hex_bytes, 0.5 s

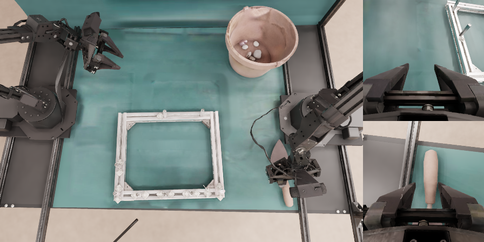R 366 859 59, 19 87 -46, -98 14 -13, 41. L -205 772 467, 81 56 -15, -6 -18 -98, 45. Camera 895, 1 95 31, 100 -1 0

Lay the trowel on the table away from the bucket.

9218604AF80080080065E800800800800800800591
